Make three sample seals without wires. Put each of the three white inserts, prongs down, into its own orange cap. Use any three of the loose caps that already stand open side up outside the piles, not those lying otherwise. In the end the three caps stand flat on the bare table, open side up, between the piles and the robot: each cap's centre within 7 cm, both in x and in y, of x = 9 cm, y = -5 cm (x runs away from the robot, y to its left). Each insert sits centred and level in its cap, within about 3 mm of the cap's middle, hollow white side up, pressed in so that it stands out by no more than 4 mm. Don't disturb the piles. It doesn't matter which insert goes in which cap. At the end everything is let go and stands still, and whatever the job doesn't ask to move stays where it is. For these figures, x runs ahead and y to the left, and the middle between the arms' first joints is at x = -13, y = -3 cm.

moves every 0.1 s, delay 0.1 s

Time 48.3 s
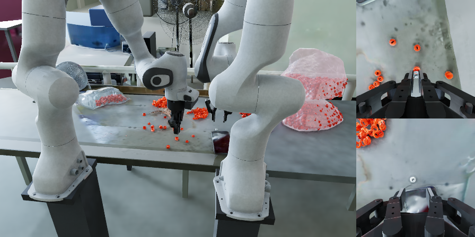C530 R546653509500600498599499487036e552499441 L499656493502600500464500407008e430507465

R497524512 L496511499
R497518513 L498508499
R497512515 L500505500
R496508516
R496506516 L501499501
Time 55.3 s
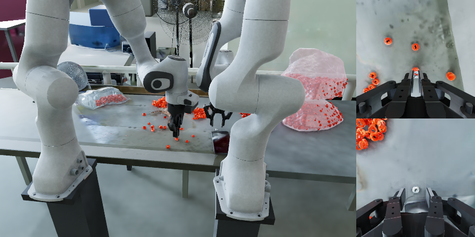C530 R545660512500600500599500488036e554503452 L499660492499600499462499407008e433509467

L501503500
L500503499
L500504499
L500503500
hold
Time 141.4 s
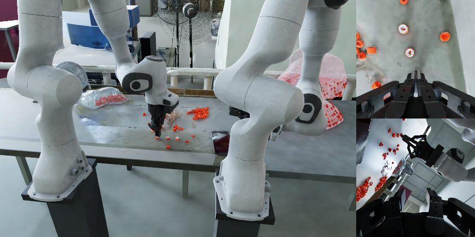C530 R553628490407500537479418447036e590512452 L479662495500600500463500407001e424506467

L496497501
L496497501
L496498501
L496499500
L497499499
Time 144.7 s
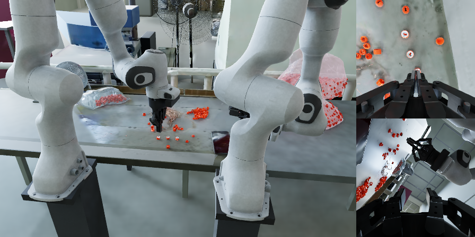C530 R553628490407500537479418447036e590512452 L481652495501600498464498407014e420502458

L491456502502502501540
L491468500502502501540
L492478497501501501540
L493487495500501500533
L493491494499501500521
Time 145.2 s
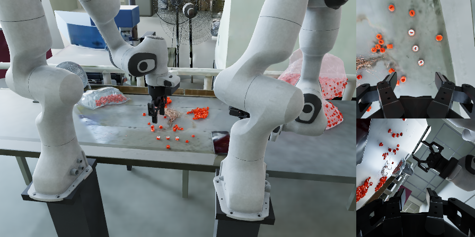C530 R553628490407500537479418447036e590512452 L480642497500600501464501407070e415498446

L493493493499502500509
L493493494
L493492494
L493492495
L494492497
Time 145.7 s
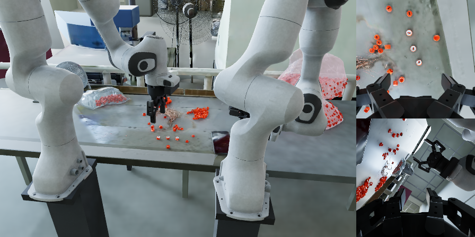C530 R553628490407500537479418447036e590512452 L479642495500600499463499407085e415498445

L496494500
L497497501
hold
L500502502
L501503501
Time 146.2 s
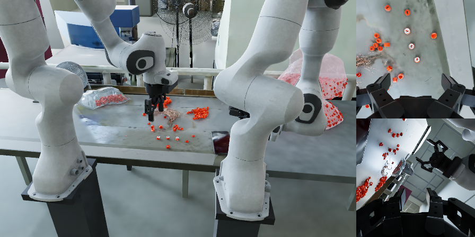C530 R553628490407500537479418447036e590512452 L478640495500600501462501407085e413498440

L502503501
L502503500
L503503500
L503503500
L503503500
L503503500
L503503500
L503502500
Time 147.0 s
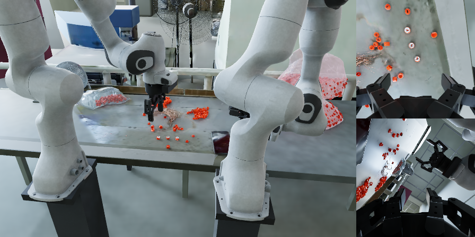C530 R553628490407500537479418447036e590512452 L478640495500600501463500407085e413498441

L503501501
L504500502
L504500502
L503499502
L501500501
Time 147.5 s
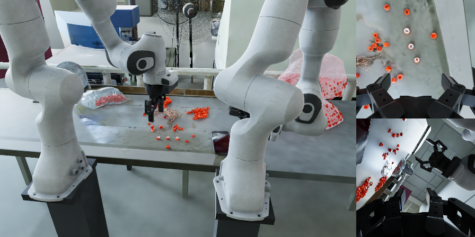C530 R553628490407500537479418447036e590512452 L478640495500600500463500407085e413498442

hold
hold
hold
hold
hold
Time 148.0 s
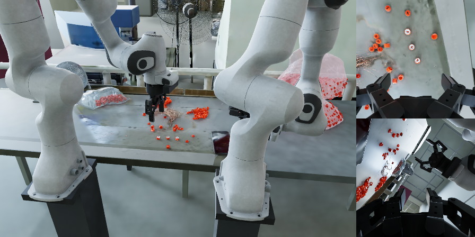C530 R553628490407500537479418447036e590512452 L478640495500600500463500407085e413498442

hold
hold
hold
hold
hold
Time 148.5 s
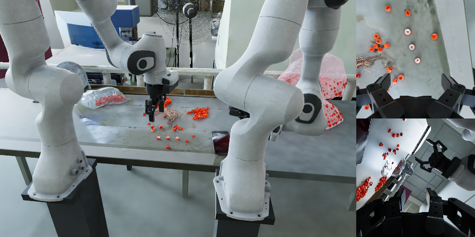C530 R553628490407500537479418447036e590512452 L478640495500600500463500407085e413498442

hold
hold
hold
hold
hold
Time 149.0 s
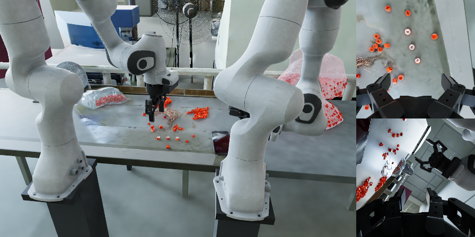C530 R553628490407500537479418447036e590512452 L478640495500600500463500407085e413498442

done
